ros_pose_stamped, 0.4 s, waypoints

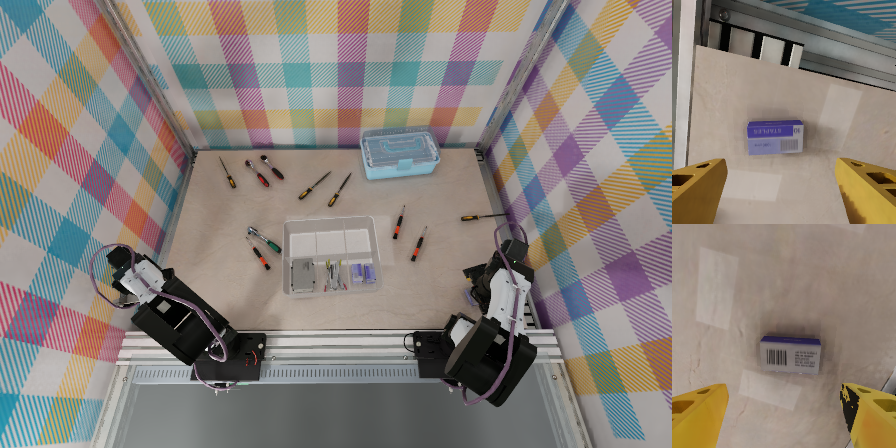R 137 -396 58, 15 -9 -98, -96 -27 -12, 73. L 125 489 64, 8 20 -98, 97 23 12, 70. Camera -162 6 950, 51 0 -86, 0 -100 -1
right_pose: {position: {x: 0.1367, y: -0.3961, z: 0.0584}, orientation: {x: -0.791, y: 0.605, z: -0.088, w: 0.009}}
right_gripper: {position: 0.0729}
left_pose: {position: {x: 0.1254, y: 0.4885, z: 0.0640}, orientation: {x: -0.613, y: -0.783, z: -0.102, w: 0.029}}
left_gripper: {position: 0.0704}

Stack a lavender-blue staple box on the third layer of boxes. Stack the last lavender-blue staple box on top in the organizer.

right_pose: {position: {x: 0.1383, y: -0.3988, z: 0.0155}, orientation: {x: -0.789, y: 0.614, z: 0.006, w: 0.003}}
right_gripper: {position: 0.0738}
left_pose: {position: {x: 0.1253, y: 0.4873, z: 0.0172}, orientation: {x: -0.627, y: -0.777, z: -0.021, w: 0.038}}
left_gripper: {position: 0.0716}
